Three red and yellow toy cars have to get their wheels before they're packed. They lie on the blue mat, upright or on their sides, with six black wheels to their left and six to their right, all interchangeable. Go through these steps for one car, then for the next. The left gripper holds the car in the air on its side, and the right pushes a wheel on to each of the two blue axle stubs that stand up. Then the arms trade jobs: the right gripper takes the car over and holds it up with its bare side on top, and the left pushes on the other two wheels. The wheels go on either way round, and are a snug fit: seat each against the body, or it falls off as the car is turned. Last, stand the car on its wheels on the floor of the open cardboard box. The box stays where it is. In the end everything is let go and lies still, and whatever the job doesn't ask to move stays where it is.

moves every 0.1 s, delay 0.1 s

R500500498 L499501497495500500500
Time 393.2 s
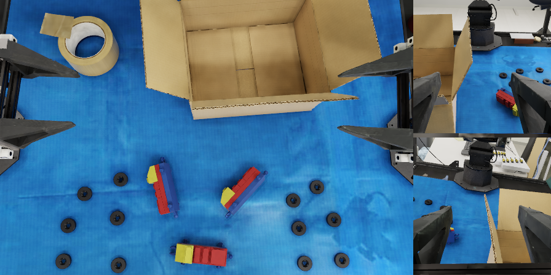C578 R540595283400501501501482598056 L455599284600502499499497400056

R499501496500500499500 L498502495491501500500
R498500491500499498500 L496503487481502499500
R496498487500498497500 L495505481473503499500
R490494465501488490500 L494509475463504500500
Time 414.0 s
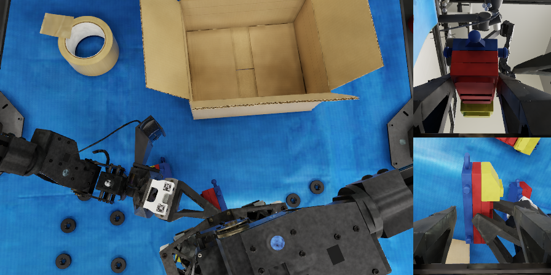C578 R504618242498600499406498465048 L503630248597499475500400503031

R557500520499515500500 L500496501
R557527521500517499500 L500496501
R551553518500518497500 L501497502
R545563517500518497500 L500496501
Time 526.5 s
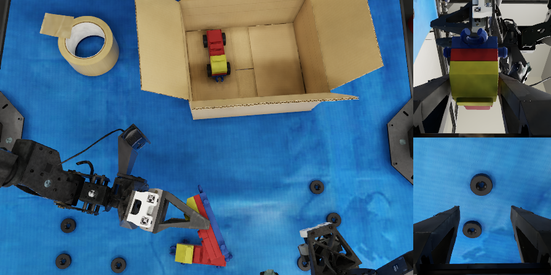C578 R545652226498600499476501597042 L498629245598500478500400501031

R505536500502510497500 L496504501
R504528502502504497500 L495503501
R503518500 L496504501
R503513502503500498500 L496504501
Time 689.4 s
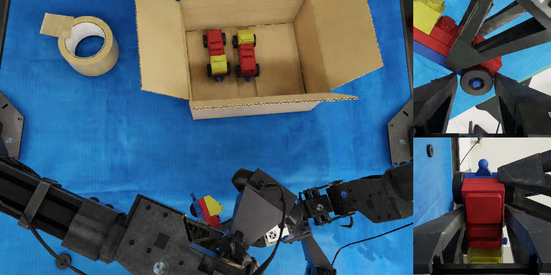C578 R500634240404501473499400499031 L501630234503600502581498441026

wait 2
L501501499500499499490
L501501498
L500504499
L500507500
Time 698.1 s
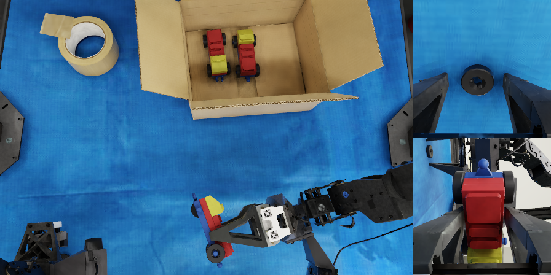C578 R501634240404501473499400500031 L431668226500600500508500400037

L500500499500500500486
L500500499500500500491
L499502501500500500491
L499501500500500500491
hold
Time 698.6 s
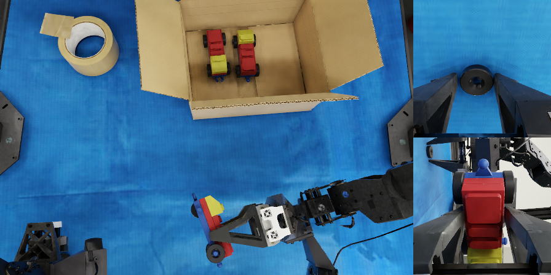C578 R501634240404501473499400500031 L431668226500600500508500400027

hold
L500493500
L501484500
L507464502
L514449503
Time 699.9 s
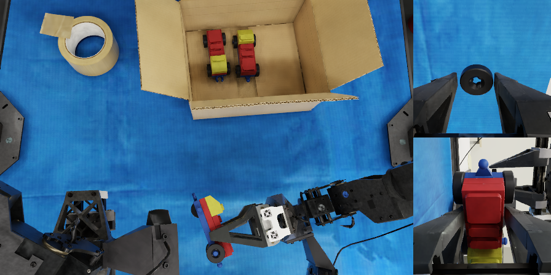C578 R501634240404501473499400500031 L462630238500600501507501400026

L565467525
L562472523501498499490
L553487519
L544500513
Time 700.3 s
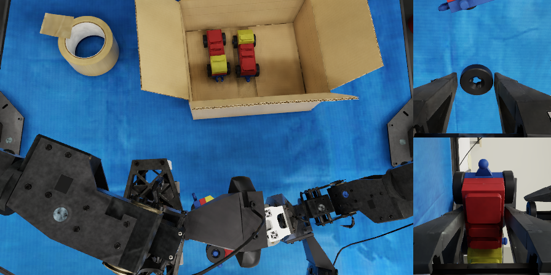C578 R501634240404501473499400500031 L484619247500600502508502400026

L532506508
L523507504
L512503502
L507500502
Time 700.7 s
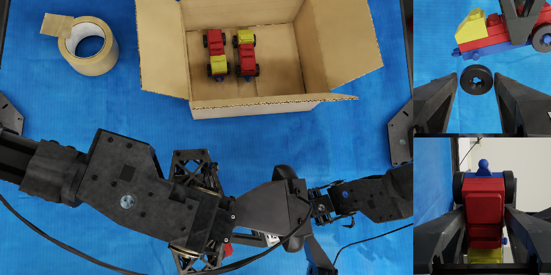C578 R501634240404501473499400500031 L494622249499600502509502400026

L504497502
L504498501
L504498501
L503497502
L503497502
L503498502
L504497502
L504497501
L504496501
L504497502
L503498502
L503498500
L504497501
L504498502
L504497502
L503497502
L503496502
L503498502
L503496501
L503498501
L503496502
L504497501
L503497501
L504500502
L503503502
L503506504
L501508504500500501490
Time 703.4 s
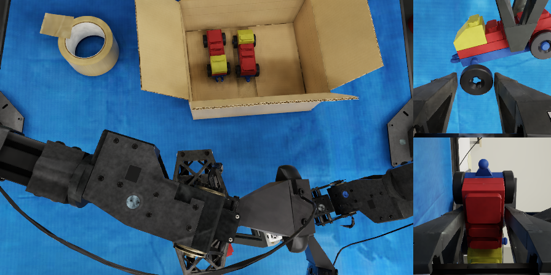C578 R501634240404501473499400500031 L495622249500600502509502400026

L502506504
L502509503
L502509504
L502509503
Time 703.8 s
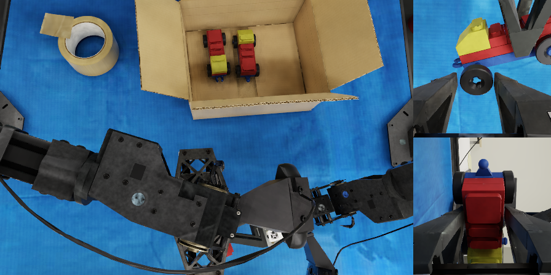C578 R501634240404501473499400500031 L495625250500600502509502400026

L502508503
L501508503
L501508501
L501508501
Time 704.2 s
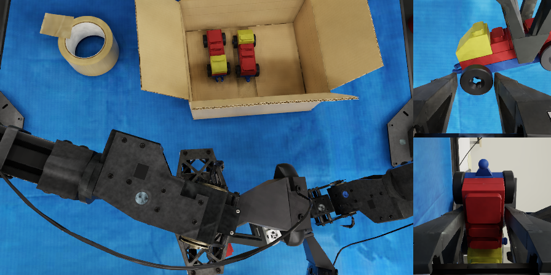C578 R501634240404501473499400500031 L495627250500600502509502400026

L501508501
L500509501
L500500500
L500500500
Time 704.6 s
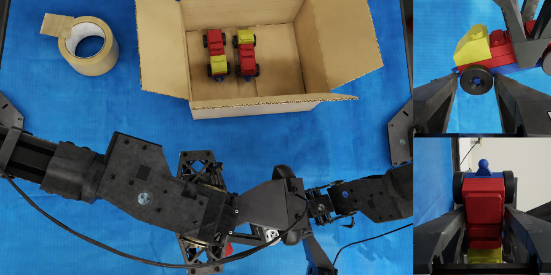C578 R501634240404501473499400500031 L495629250499600502509502400026

hold
hold
hold
L500500499
L498501498499500498490
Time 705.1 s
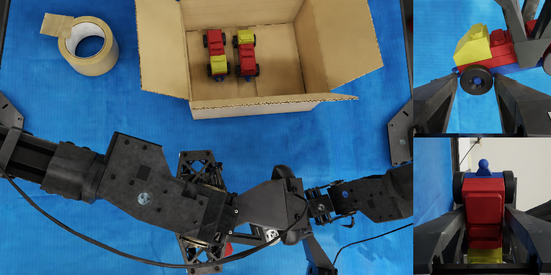C578 R501634240404501473499400500031 L495629250499600502509502400026

L498504499
L499504499
L499506499
L499508500
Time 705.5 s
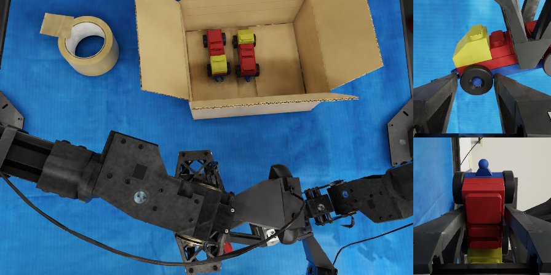C578 R501634240404502473498400499031 L495630250501600501509501400026

L499510499
L500500500
R499498500 L500500500
R499498500
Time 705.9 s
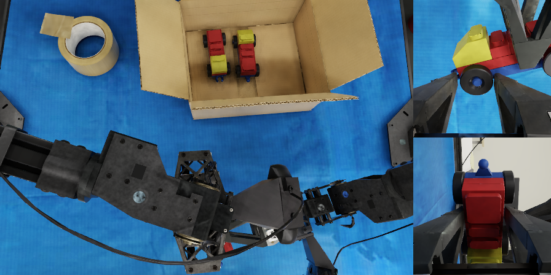C578 R501635240404502473498400499031 L495631250502600501508501400026

hold
R500498499
R499498500 L500502500500500500518
L500503500500500500518
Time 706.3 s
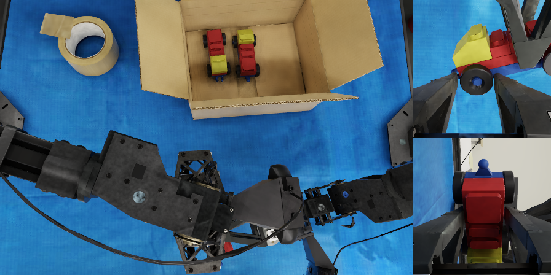C578 R501634240404502473498400499031 L495630250502600501509501400028

L500502499500500500512
R498499503 L499502497
R498498503 L500502499
R498498502 L500502497
R498498503 L499493498
R498498502 L499483498
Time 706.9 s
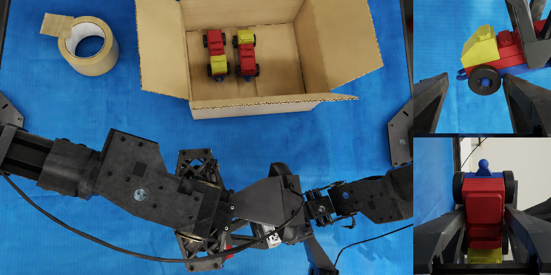C578 R501634239404502472499400499031 L495630251501600501509501400042

R498498502 L491466499500501499500
L483452498499502498500
R504498503501500495490 L457458499498504498500
R509495502501499490490 L434468498498506497500
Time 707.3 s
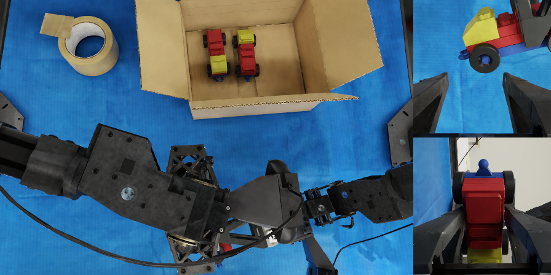C578 R501633240404501472499400500031 L490623251499600502508502400042

R519489507502499481490 L424486498498506498500
R529485509503497474490 L424497496498506499500
R537480511504497469490 L436502498499505500500
R541478513505497466490 L447502499499503500500
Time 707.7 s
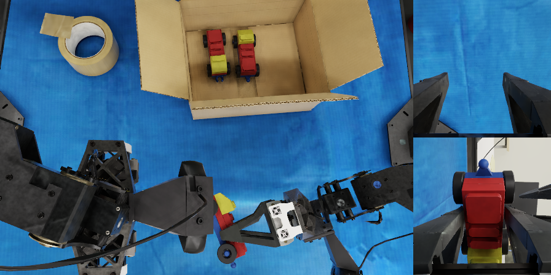C578 R506626241407520470479402497031 L466618251500600500501500400042

R544477513506497464490 L463502499
R543473515508499464490 L475502500499501500500
R543473521510501461490 L487502500
R542475525512503459490 L493502500
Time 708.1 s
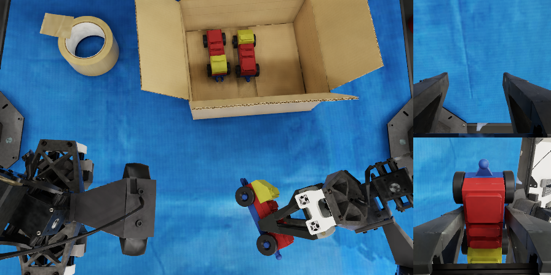C578 R521616246424557470443419489031 L454618251499600500499499400042

R538478531513506457490 L497501499
R535480534513508456490 L498501499
R530487535513509455490
R526491535513511455490 L498500499
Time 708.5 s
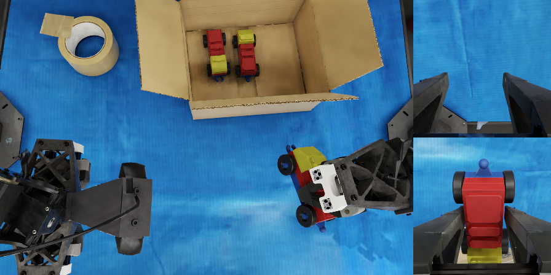C578 R533606256459590485411457484031 L453619251499600499499499400042

R522495538513509455490
R521495541512507456490
R518498555508504468490
R517499567504501481490
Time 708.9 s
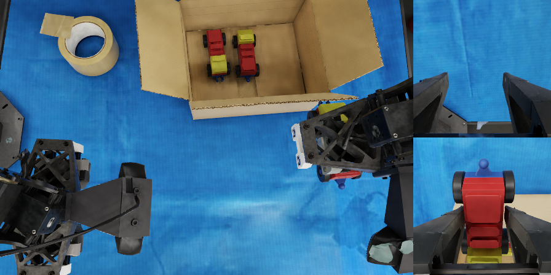C578 R540603271505600502401505491031 L453619251499600499499499400042

R516501575501501490490
R515502577500501494490
R516503574500500495490
R517504573499500496490
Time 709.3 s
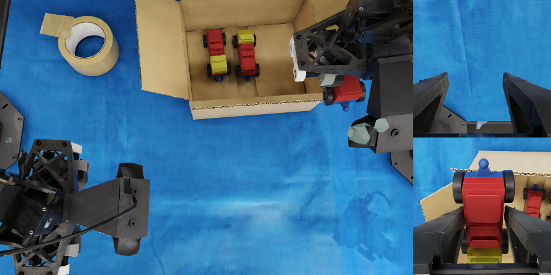C578 R543602297513599504401514492031 L452618251500600499499499400042

R513513571499500496490
R508522570499501496490
R499543553499500496490
R492559537498500497490
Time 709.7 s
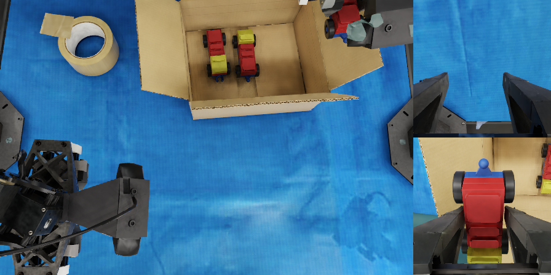C578 R546607323513599505401514493031 L452618250500600499499499400042

R486572517497499496490
R483577504497499496490
R484575497497499496490
R486571495498499496490
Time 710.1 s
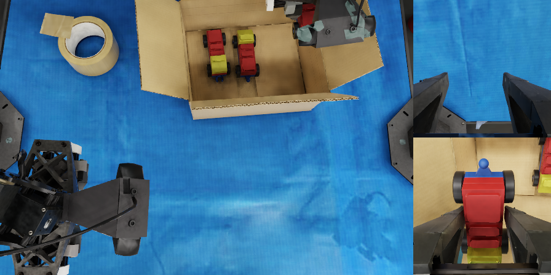C578 R540629331512599506401513494031 L452619250500600499499499400042

R490560493497499496490
R492552493497499495490
R498538493497500495490
R500529493498499495490
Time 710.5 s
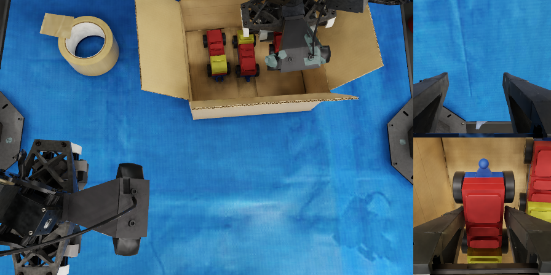C578 R534647331512599505401513494031 L452619250500600499499499400042

R503518493498499496490
R505511492498499496490
R507508493498499495490
R507506493498499495490
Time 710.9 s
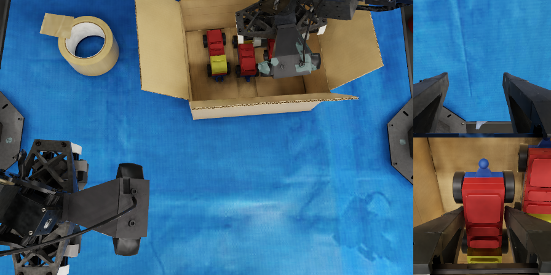C578 R533651331512599506401512493031 L452619250500600499499499400042

R507506494498499495490
R507506493497500495490
R506506493497500496490
R507505493497500496490
R506505494498499496490
R506505494498499496490
R506505494498499496490
R506505493498499496490
R506505493498500496490
R507505493498499496490
R507505493498499496490
R507505494498499496490
R507505493497499495490
R507505494498500496490
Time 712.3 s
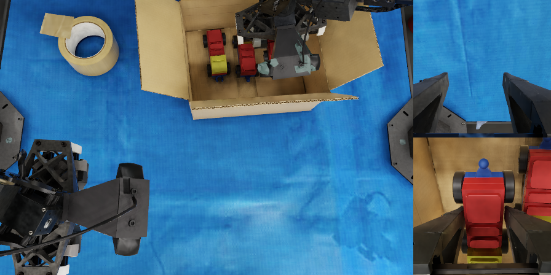C578 R533652331512599505401513493031 L452619250500600499499499400042

R507504494498499496490
R506504494498499496490
R506505494498499496490
R506504494498499496490
R507504494498499496490
R506505494498499496490
R506504494498499496490
R509510491497499494490
R512515489496498492490
R512519488496498492490
R511518488496498492490
R510517489496498494490
R508516491497498495490
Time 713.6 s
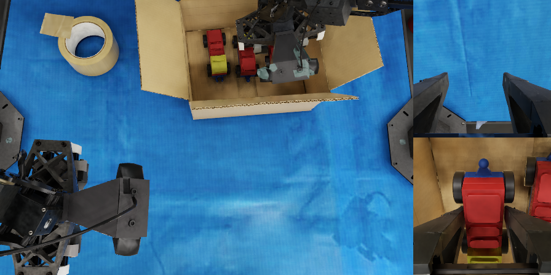C578 R535656330516599504402516493031 L452619250500600499499499400042

R509515493497499495490
R508513493498499495490
R508511493498499495490
R509510493497499495490
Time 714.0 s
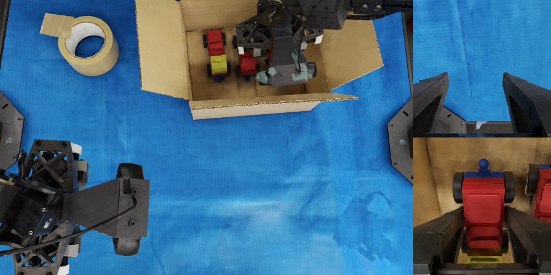C578 R535659330516599503402516492031 L452619250500600499499499400042

R507508493497499496490
R507507492498499495490
R508506493498499495490
R508506493498499496490
R508506492497499495490
R508506493497499495490
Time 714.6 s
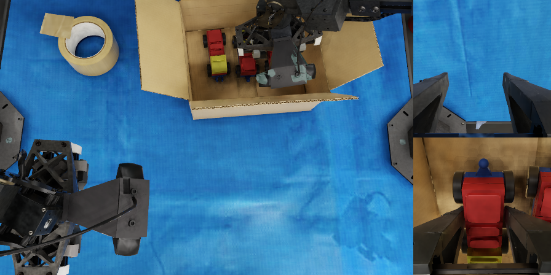C578 R535660330516599504402516492031 L452619250500600499499499400042

R508505492497499495490
R508505493498499496490
R508505494498499496490
R507505493498500496490
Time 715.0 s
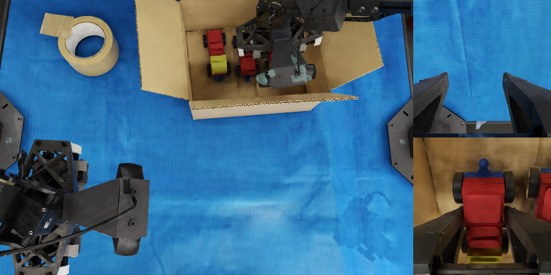C578 R535660329516599503402517492031 L452619250500600499499499400042

R508504494498500495490
R507504493498499496490
R507504494498499495490
R507505494498499495490
R507505494498499496490
R507505493497499496490
R507504493498499496490
R507503493498499496490
R507504494498499496490
R507504493498499495490
R507504494498499496490
R508504493498499496490
R508504493498499496490
R507504494498499495490
R507504494498499496490
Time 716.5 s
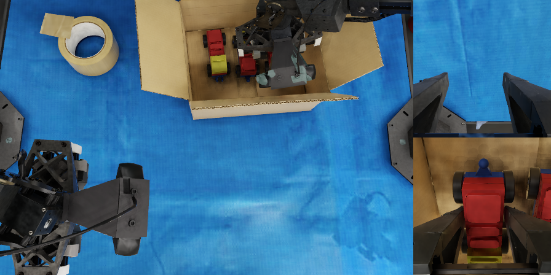C578 R535660329516599503402517492031 L452619250500600499499499400042

R507503493498499496514
R506503493498499496512
R506503494498499496508
R507504494498499496500
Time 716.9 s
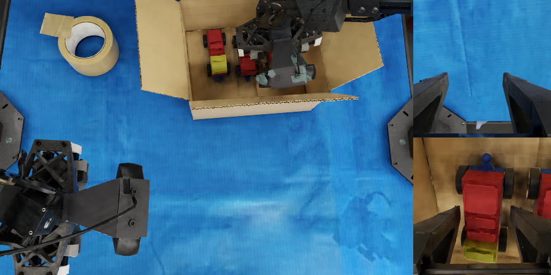C578 R535660329516599503402517492041 L452619250500600499499499400042

R508504494497500496500
R507505493497499495500
R506496493498499495500
R503487494498499496500
R500467493498499496500
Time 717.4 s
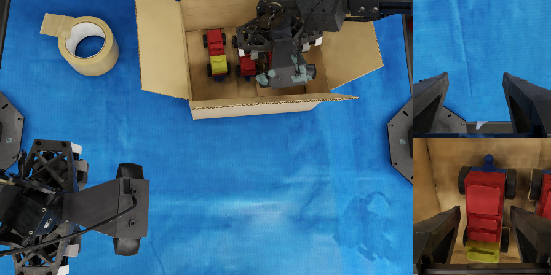C578 R535659329518598503402518492041 L452619250500600499499499400042

R496449493498499497500
R498430492498499497500
R501422492498498498500
R507419491498498498500
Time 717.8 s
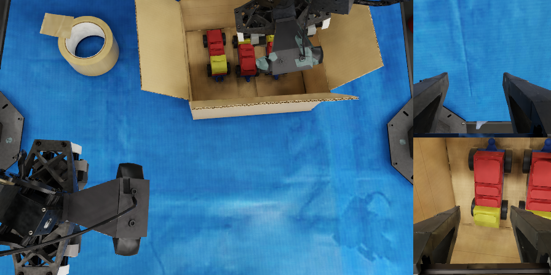C578 R534642329519598502402519493041 L452619250500600499499499400042

R510420491498498498500
R525427487498498499500
R539434484498499500500
R550450481497499507500
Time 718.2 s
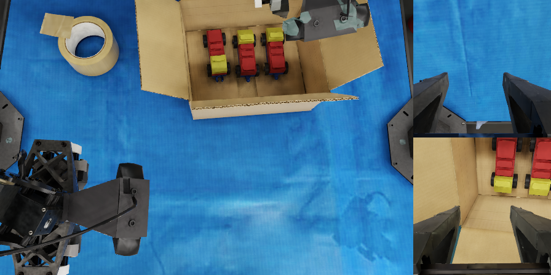C578 R538615327518598502402518492041 L452619250500600499499499400042

R556465482496499513500
R553481483496499511500
R546490485496500507500
R532498487496499502500
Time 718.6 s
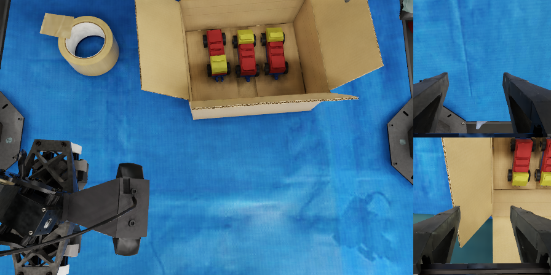C578 R555601322501600502400501491041 L452619250500600499499499400042

R523502490496499499500
R513505493496499497500
R508507494496499496500
R504507496496499496500
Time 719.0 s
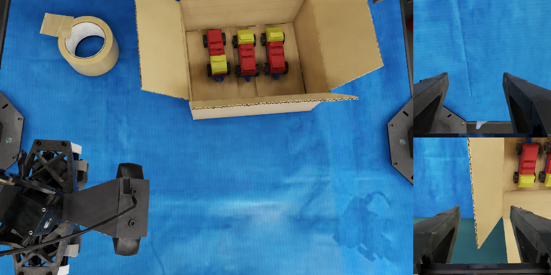C578 R561599320497600502400497491041 L452619250500600499499499400042

R503508496496498495500
R503508497496499495500
R503507496496499495500
R503507496496499496500
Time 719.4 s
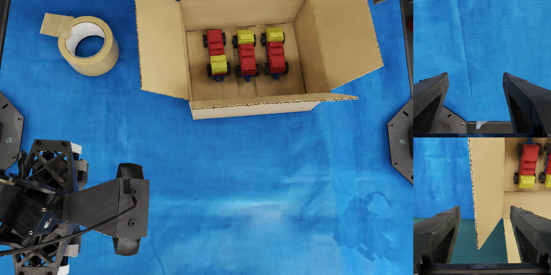C578 R561599320497600502400497491041 L452619250500600499499499400042

R503507496496499496500
R503508496496499496500
R503507497496499495500
R503508496496499495500
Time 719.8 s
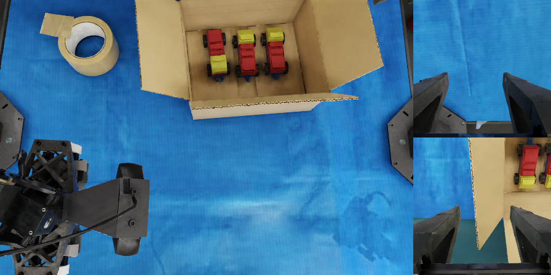C578 R561599320497600501400497491041 L452619250500600499499499400042

R502507497497499496500
R503507497497499496500
R503507497496499496500
R503507497496499495500
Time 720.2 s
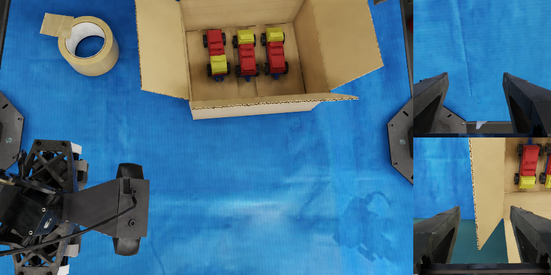C578 R562599320497600501400497491041 L452619250500600499499499400042

R503508496496499495500
R502507496496499496500
R503508497497499496500
R502507498497499496500
R502507497497499496500
R503507497496499495500
R503507496496499495500
R502507497497499496500
R502507497497499496500
R502506497497499496500
R503508497496499495500
R503508497496499495500
R503507497497499496500
R502507497497499496500
R502507497496499496500
R503507497496499495500
R503507497496499495500
R503507497497499496500
R502508497496499495500
R502507497496499496500
done
